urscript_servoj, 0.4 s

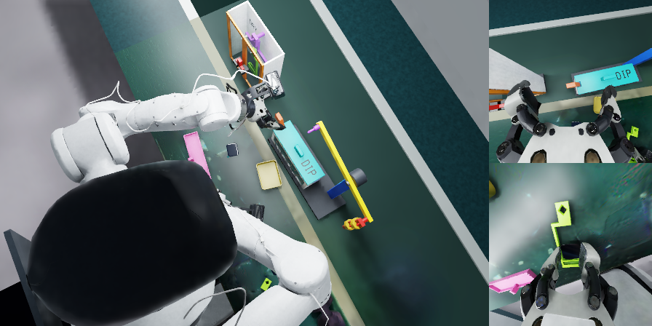R joints -1 -100 -39 -104 146 18 -68, 191 32 27, 20 -10 -98, -56 -83 -3, 34. L joints 88 -58 -82 -126 62 16 -57, 457 250 206, 79 -11 -60, -14 -99 0, 120. Camera 187 -75 1213, 10 21 -97, 90 -45 0
servoj([-0.0163, -1.7370, -0.6795, -1.8102, 2.5469, 0.3162, -1.1882]) # right
rq_move(182) # right
servoj([1.5352, -1.0151, -1.4242, -2.1933, 1.0899, 0.2873, -0.9983]) # left
rq_move(0) # left

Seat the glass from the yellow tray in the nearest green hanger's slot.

servoj([-0.0427, -1.7685, -0.6816, -1.7970, 2.5522, 0.2906, -1.2115]) # right
rq_move(197) # right
